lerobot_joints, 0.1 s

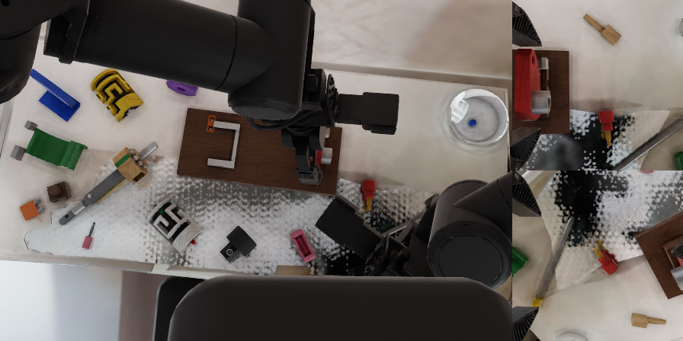R joints -99 -28 147 -140 -122 19 -77, 232 -195 72, 36 -24 -90, 77 -47 44, 101. L joints 89 166 62 -99 75 48 -7, 352 -47 46, -3 -26 -97, -100 4 1, 92. Camera 135 36 855, 21 2 -98, 9 -100 0
{"right_j1.pos": -99.4, "right_j2.pos": -27.9, "right_j3.pos": 146.9, "right_j4.pos": -139.8, "right_j5.pos": -121.9, "right_j6.pos": 18.5, "right_j7.pos": -77.3, "right_grip.pos": 93, "left_j1.pos": 88.5, "left_j2.pos": 166.3, "left_j3.pos": 61.9, "left_j4.pos": -99.0, "left_j5.pos": 74.5, "left_j6.pos": 48.3, "left_j7.pos": -7.0, "left_grip.pos": 86}

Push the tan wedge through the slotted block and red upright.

{"right_j1.pos": -99.4, "right_j2.pos": -27.9, "right_j3.pos": 146.9, "right_j4.pos": -139.8, "right_j5.pos": -121.9, "right_j6.pos": 18.5, "right_j7.pos": -77.3, "right_grip.pos": 89, "left_j1.pos": 88.2, "left_j2.pos": 166.2, "left_j3.pos": 62.0, "left_j4.pos": -99.3, "left_j5.pos": 74.6, "left_j6.pos": 48.4, "left_j7.pos": -7.1, "left_grip.pos": 86}
